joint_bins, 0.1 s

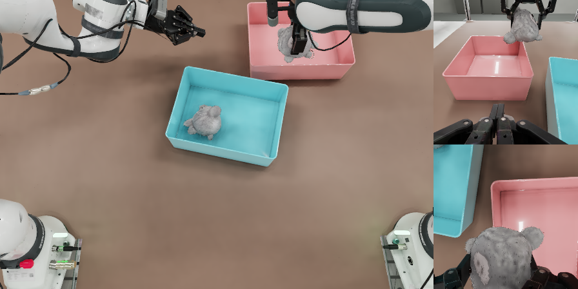R joints 6 20 29 -106 -12 122 -47, 528 -189 196, -1 -3 -100, 100 -3 -1, 70. L joints -3 38 -26 -101 -75 136 128, 590 81 154, -2 -89 -45, -100 1 1, 1. Camera -91 27 1040, 34 1 -94, -1 -100 -1

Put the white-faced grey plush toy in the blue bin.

133 124 132 123 130 130 135 148 126 140 126 139 126 126 133 1
